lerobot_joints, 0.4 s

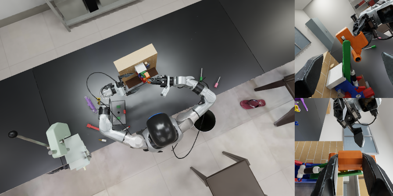R joints -45 -84 27 -16 7 -33 8, 286 -57 290, 43 90 1, 0 -1 100, 30. L joints -94 62 -84 23 -89 -39 -66, 310 17 302, -8 -99 7, -81 3 -58, 82. Camera 17 69 1189, 20 -8 -98, -41 -91 -1
{"right_j1.pos": -45.5, "right_j2.pos": -84.5, "right_j3.pos": 26.9, "right_j4.pos": -16.0, "right_j5.pos": 6.7, "right_j6.pos": -32.9, "right_j7.pos": 8.0, "right_grip.pos": 36, "left_j1.pos": -94.3, "left_j2.pos": 61.6, "left_j3.pos": -84.4, "left_j4.pos": 22.7, "left_j5.pos": -88.6, "left_j6.pos": -38.6, "left_j7.pos": -65.9, "left_grip.pos": 99}

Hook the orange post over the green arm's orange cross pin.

{"right_j1.pos": -43.9, "right_j2.pos": -83.9, "right_j3.pos": 27.5, "right_j4.pos": -16.8, "right_j5.pos": 4.4, "right_j6.pos": -32.5, "right_j7.pos": 6.2, "right_grip.pos": 23, "left_j1.pos": -94.3, "left_j2.pos": 61.6, "left_j3.pos": -84.4, "left_j4.pos": 22.7, "left_j5.pos": -88.6, "left_j6.pos": -38.6, "left_j7.pos": -65.9, "left_grip.pos": 100}
